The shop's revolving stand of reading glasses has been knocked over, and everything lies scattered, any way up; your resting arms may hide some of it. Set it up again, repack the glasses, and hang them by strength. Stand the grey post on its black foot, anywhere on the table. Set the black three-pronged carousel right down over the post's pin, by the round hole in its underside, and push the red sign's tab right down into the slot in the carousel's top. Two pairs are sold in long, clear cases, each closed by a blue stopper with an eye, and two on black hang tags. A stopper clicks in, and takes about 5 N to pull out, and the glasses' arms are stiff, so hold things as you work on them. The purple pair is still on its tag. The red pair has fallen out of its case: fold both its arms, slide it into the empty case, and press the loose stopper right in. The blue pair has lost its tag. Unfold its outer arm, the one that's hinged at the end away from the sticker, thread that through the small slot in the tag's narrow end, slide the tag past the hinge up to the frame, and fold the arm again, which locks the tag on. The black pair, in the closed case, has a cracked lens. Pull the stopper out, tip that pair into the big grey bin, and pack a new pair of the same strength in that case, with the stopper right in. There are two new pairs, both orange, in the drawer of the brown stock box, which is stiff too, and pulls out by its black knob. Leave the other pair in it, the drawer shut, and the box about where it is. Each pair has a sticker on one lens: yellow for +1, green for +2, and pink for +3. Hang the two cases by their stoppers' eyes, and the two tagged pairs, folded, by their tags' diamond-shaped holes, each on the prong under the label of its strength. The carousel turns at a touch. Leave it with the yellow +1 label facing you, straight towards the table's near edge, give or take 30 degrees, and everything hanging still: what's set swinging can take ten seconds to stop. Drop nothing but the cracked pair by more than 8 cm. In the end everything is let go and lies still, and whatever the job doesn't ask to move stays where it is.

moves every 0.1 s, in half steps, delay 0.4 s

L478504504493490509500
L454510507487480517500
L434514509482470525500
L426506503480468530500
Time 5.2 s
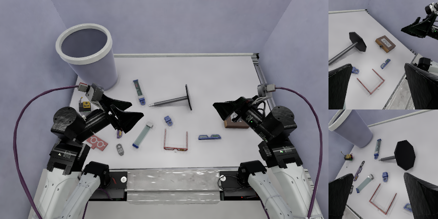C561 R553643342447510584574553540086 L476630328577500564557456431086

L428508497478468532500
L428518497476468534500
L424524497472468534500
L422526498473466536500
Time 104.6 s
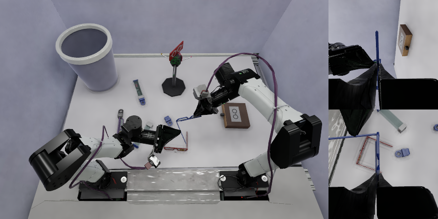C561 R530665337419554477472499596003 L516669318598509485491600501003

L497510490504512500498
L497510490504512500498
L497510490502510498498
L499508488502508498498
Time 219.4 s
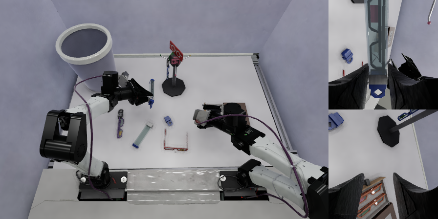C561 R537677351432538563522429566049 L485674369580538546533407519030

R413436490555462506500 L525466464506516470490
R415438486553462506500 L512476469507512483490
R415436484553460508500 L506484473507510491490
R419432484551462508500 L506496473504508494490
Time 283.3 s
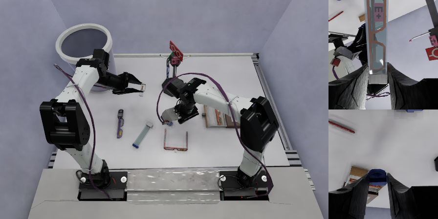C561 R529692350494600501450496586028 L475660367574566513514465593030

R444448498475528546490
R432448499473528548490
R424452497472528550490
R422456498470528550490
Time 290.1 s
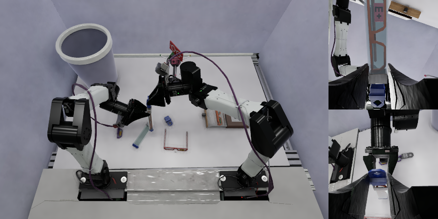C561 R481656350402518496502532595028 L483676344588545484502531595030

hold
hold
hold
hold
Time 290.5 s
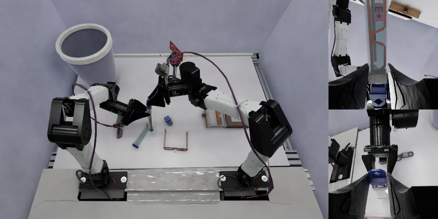C561 R481657351402519496502533594028 L483676344588545484502531595030

R500500500
R500504500
hold
hold
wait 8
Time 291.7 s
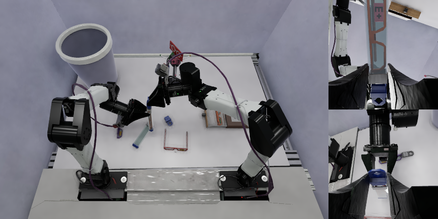C561 R481658350402519496502533594028 L483676344588545484502531595030

hold
R500504500
hold
hold
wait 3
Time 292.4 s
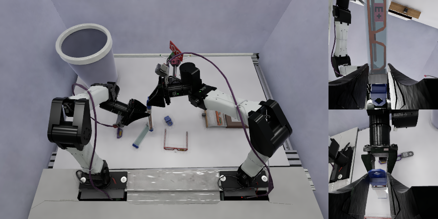C561 R481658350402518496502532595028 L483676344588545484502531595030

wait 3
R500500498
R502502498
R502504498
R500504498
R500500498
R500500498
hold
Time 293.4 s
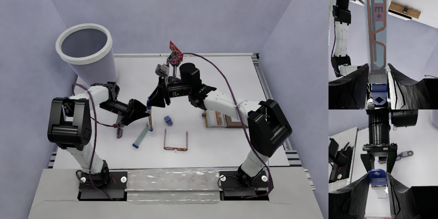C561 R481659350402519496503533594028 L483676344588545484502531595030

hold
R500502496
R500506496
R500506496
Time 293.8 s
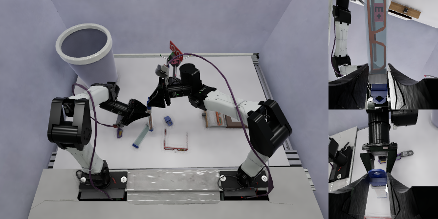C561 R481659350402519496503533595028 L483676344588545484502531595030

R500504498
hold
hold
hold
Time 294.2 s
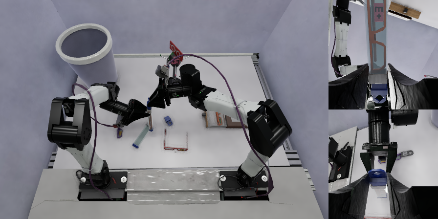C561 R481660350402518496502532595028 L483676344588545484502531595030

hold
R503522492494500496490 L500490502502498496490
R505540486489500491490 L502480506503498492490
R508560477483498487490 L505470510505496486490
R512578473479498481490 L505458514507496481490
R517596465472498476490 L507446516508494475490
R521614456466498470490 L507436520510494471490
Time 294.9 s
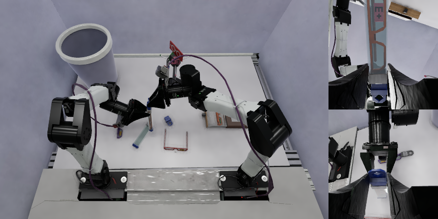C561 R481660350402518496502532595028 L483676344587546484502531595030

R519596465468498474490 L507438520510492473490
R519594465468498474490 L507436520508492471490
R519592465468498474490 L507436520508492471490
R519592465468498472490 L507436520508492471490
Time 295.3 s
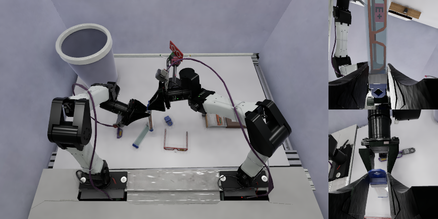C561 R481663349402519496503533594028 L483676344587546483502530595030

R514574473474498478490 L505448516506494477490
R511556479481498481490 L505458512505496482490
R509544483483498485490 L505468510503496486490
R509546483483498485490 L505468508503496486490
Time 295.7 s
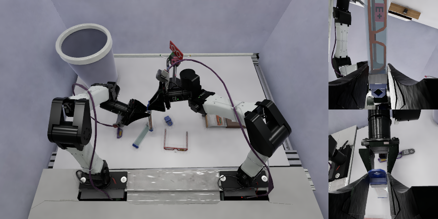C561 R481663349402517497503532595028 L483676344587546484502530595030

R507536487487500489490 L503474508503496488490
R505528490489500491490 L502478506501498490490
R505522492491500493490 L502482504501498492490
R504516494494500494490 L502486502500498494490
R504510496496500496490 L500488502
R502504498 L500492500500498496490
R502500500500500498490 L498496500500498498490
R500496500 L498498498
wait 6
R502496502
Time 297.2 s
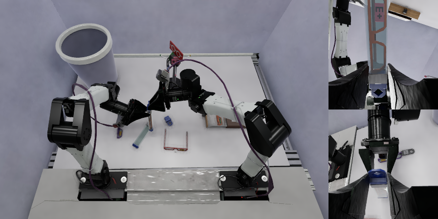C561 R481663349402517497503532595028 L483676344587546484502530595030

R502496502
R502494502 L502496500
R502496502
R502496502
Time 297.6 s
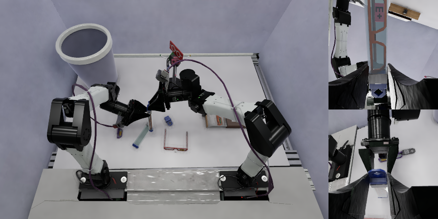C561 R481663348402518497503533594028 L483677344587546484502530595030

R500496502
R500496500
R504516494496500496490 L502486504502500494490
R507538487489498491490 L505474508505498490490
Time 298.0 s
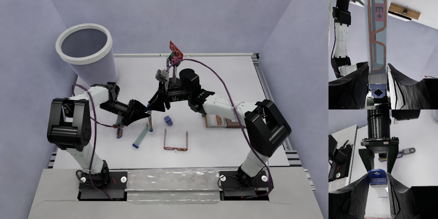C561 R481663348402518496503533594028 L483676344587546484502530595030

R513560479483498485490 L507460512507496483490
R518582471474496480490 L509446515508496477490
R523604464468496472490 L509432519512494471490
R529626456460496467490 L512420523514494465490
R529624456461496467490 L512420523514494465490
R529622456462496469490 L512422523514494465490
R529622456462496469490 L510422523514494465490
R529622456462496469490 L510422523514494465490
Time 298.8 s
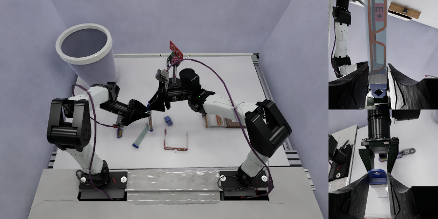C561 R481663348402518496502532595028 L483676344587546484502530595030

R529622456462496469490 L512422523514494465490
R529622456462496469490 L512422523514494465490
R524602466468496474490 L509438519510494471490
R518584475474498480490 L507454516507496479490
R518588477474498478490 L507460514505496480490
R515576483479498481490 L507472512503498484490
R511564487483500485490 L505482508501498488490
R509552491485500489490 L504490506499500492490
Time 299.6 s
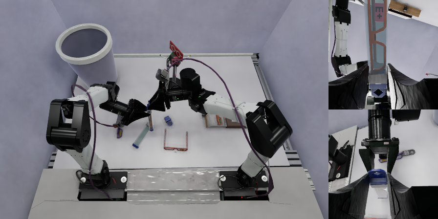C561 R481661348402517496502531595028 L483675344588545485501528596030

R509554491485500489490 L504490506499500492490
R510546493487500491490 L504494504500500494490
R508540495489500493490 L502498502498500496490
R506534496492500495490 L502502502
R504530496494500494490 L502506500496500498490
R502524498496500496490 L502508498496500500490
R502518500496500498490 L500512498496502502490
R502514502498500500490 L500516496494502504490
R502516500 L500516496494502504490
R502516500 L500516496494502504490
R502516500 L500516496494502504490
R502516500 L500516496494502504490
R502516500 L500516496494502504490
R502516500 L500516496494502504490
R502516500 L500516496494502504490
R502516500 L500514498494502504490
R502516500 L500514498494500504490
R502516500 L498514498494500504490
R500514500 L498512498494500502490
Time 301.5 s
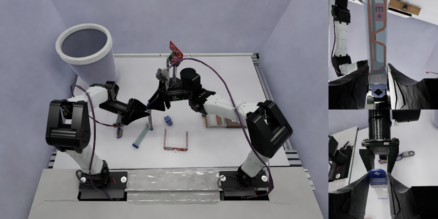C561 R481661348401516496501530595028 L483674344588545486501528596030

R500512500 L498512498494500502490
R502508498 L498508498
R502504498 L498504498
hold
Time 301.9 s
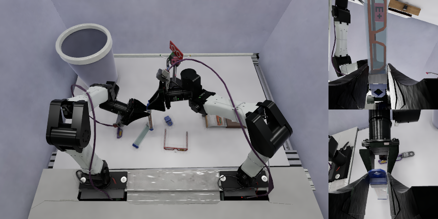C561 R481662348401516497501530595028 L483675344588545485502528596030

hold
hold
hold
L500502498498500502521
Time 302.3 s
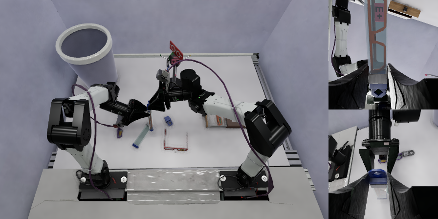C561 R481663349401516496502531595028 L483676344588545485502529596030

L500502498500500502521
L500502498500500502520
R496488502 L500504498
R494472506511500507490 L500504498
R492470507511500507490 L498506498
R492470507511500507490 L498506498
